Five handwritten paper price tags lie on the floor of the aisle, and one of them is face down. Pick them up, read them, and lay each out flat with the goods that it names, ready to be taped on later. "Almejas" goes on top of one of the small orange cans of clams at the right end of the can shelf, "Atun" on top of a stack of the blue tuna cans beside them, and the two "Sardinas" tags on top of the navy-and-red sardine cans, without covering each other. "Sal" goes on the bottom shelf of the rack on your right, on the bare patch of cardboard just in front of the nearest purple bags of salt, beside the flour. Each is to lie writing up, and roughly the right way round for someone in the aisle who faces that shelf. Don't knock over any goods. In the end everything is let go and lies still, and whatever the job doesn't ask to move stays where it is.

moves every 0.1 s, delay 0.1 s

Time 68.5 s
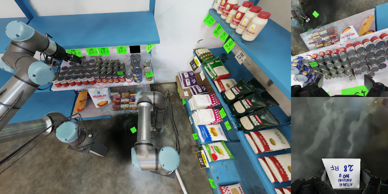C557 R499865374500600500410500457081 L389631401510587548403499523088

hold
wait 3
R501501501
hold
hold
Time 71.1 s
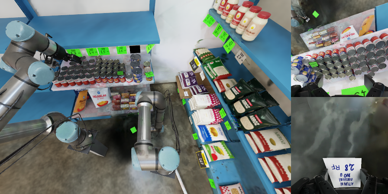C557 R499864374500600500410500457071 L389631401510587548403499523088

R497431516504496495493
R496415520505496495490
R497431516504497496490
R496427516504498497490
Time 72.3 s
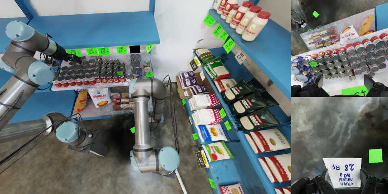C557 R495815384506599508411509456071 L389631401510587548403499523088

R491429516504506502490
R491428517504506503490
R490425519505507504490
R489418522506508505490
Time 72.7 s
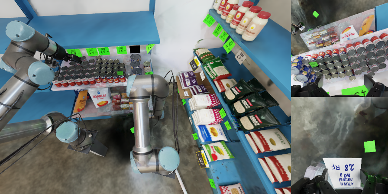C557 R493796388505599512408509461071 L389631401510587548403499523088

R488411525507509505490
R491430520506508504490
R491429521506508505490
R491426522507508505490
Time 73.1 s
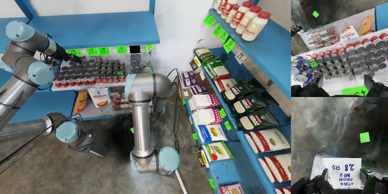C557 R491777393502599516405507468071 L389631401510587548403499523088

R491419525508508506490
R491411527509508506490
R493430521508506505490
R494428521509506505490
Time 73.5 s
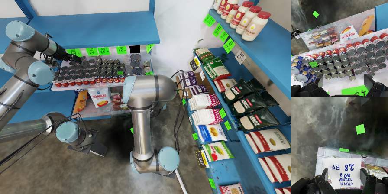C557 R488759399499597522403505475071 L389631401510587548403499523088

R494425523510506505490
R494417524511506505490
R494409525512507505490
R495428520510505504490
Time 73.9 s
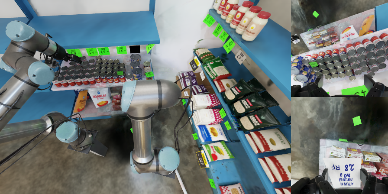C557 R487741404496595530402502480071 L389631401510587548403499523088

R495426518510505503490
R495423518511504503490
R495415518513504503490
R495407518515504503490
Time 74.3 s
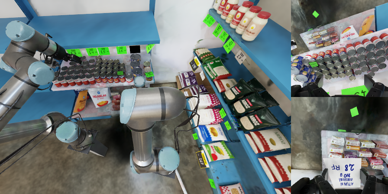C557 R486723409495592538401501484071 L389631401510587548403499523088

R497427513512503503490
R497424511512503503490
R497422510513502502490
R497413509515502502490
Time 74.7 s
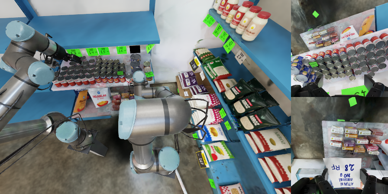C557 R485704412494587548401500487071 L389631401510587548403499523088

R497406508516502502490
R498425506513502501490
R499447504509501501490
R500469502505501501490
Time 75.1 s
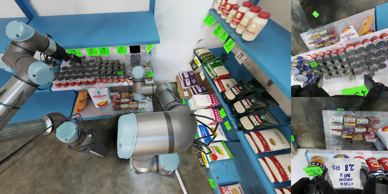C557 R484684414493581558401500489071 L389631401510587548403499523088

R500483501
R500491500
R500495500
R500497500
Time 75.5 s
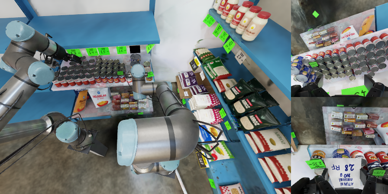C557 R484679414493579561401500489071 L389631401510587548403499523088

hold
hold
hold
R499502518
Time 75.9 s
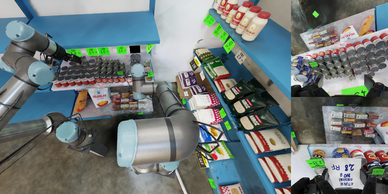C557 R484678414493579561401499489071 L389631401510587548403499523088

R494507555
R490517592
R489521600
R491520580
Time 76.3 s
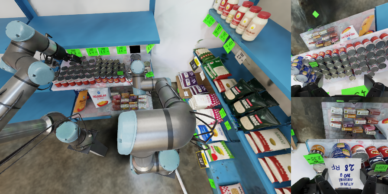C557 R483679425493579561401499489071 L389631401510587548403499523088

R494515553
R496510529
R498506514
R499504507
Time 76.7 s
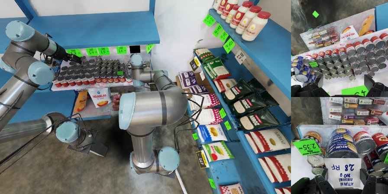C557 R481683441493579561401499489071 L389631401510587548403499523088

R499503503
R499502501
hold
hold
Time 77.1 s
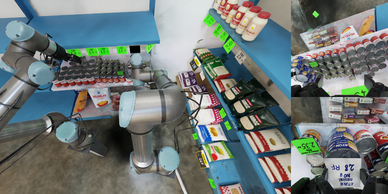C557 R481683442493579561401499489071 L389631401510587548403499523088

R500500499500500500514
R500499499500500500513
R501500499500500500513
R501500499500500500513
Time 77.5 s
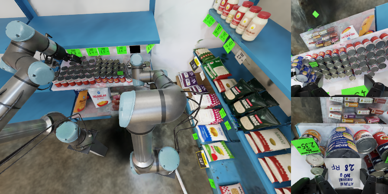C557 R481683442493579561401500489075 L389631401510587548403499523088

hold
hold
hold
hold
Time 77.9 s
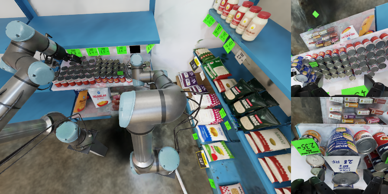C557 R481684442493579561401500489084 L389631401510587548403499523088

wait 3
R496497492500499500500
R489491470501496500500
R479483436502493500500
R469479398502488500500
R463479364503485500500
R470485385502487500500
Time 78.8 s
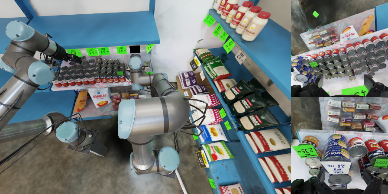C557 R477680429490578562401500484084 L389631401510587548403499523088

R471493370503486500500
R475503363503485500500
R482506391503488500500
R484513388503488500500
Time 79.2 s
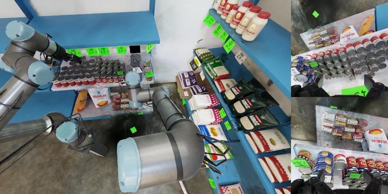C557 R469677398483577562404500473084 L389631401510587548403499523088

R488517398502489500500
R491517415502491500500
R494514439501493500500
R497510463501496500500
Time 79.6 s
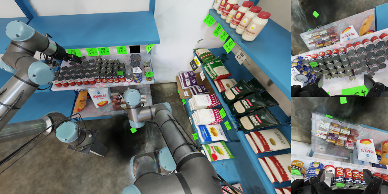C557 R466680373477575562407501464084 L389631401510587548403499523088

R498506480
R499503490
R499502495
R500501498
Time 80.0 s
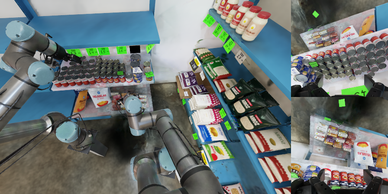C557 R466682366475575561408501462084 L389631401510587548403499523088

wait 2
R500501502
R499504506499500499500
R497509511498500499500
R495515518496499498500
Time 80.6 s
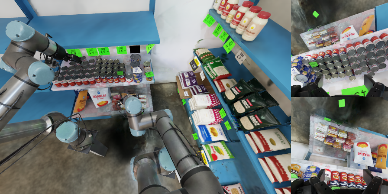C557 R466682366475575561408501461084 L389631401510587548403499523088

R492522526495499498500
R490530533493499497500
R488540540492499496500
R487551545491499496500
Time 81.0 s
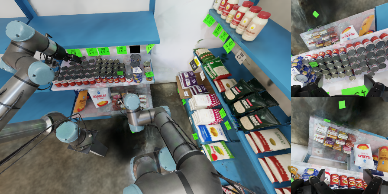C557 R464687371476578558408501461084 L389631401510587548403499523088

R485562549489499495500
R484575552488498495500
R484588552487498494500
R484601551487498494500
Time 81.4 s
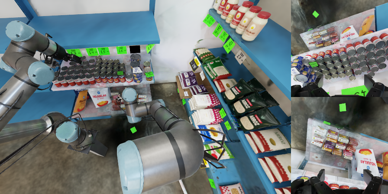C557 R460701382479584551409501460084 L389631401510587548403499523088

R484614547486498493500
R485627541486498493500
R489601529489498495500
R490610523489498494500
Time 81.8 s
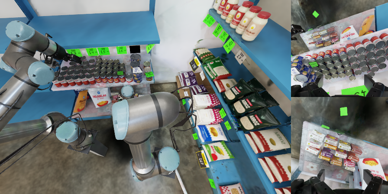C557 R457727394483590540409501458084 L389631401510587548403499523088

R492619516488498494500
R494636509487497494500
R496611505489498495500
R498620497489498495500
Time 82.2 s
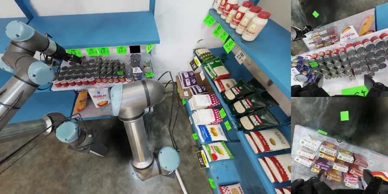C557 R454755398486594531410501456084 L389631401510587548403499523088

R501628488489498494500
R502602489491498496500
R504613480490498495500
R507620471490498495500
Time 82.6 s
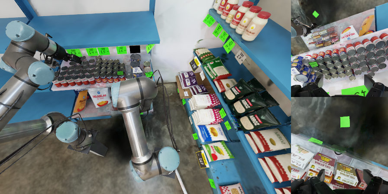C557 R454783397490597522411501454084 L389631401510587548403499523088

R510631461489498494500
R509605467491498496500
R511606460491498496500
R513604455491498496500
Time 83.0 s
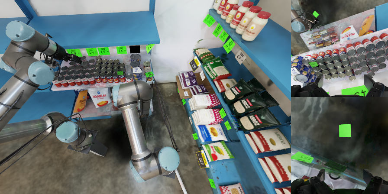C557 R456811389494599514412501453084 L389631401510587548403499523088

R515606449491498495500
R517603445491498495500
R517594445492498496500
R516581449493498496500
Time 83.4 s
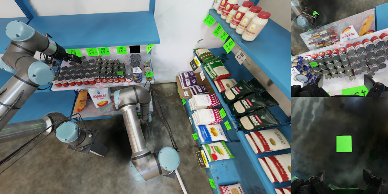C557 R459835378497600506413500451084 L389631401510587548403499523088

R514565457494498497500
R510547468495499498500
R507530479497499499500
R504517488
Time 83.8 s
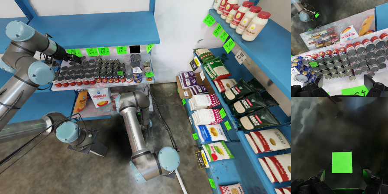C557 R462852368500600501414500450084 L389631401510587548403499523088

R502509493
R501505497
R501503498
R500502499
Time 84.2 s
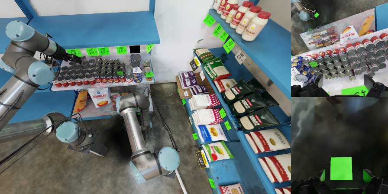C557 R463854365500600500414500449084 L389631401510587548403499523088

hold
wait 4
R501509502
R502526505
R502535506
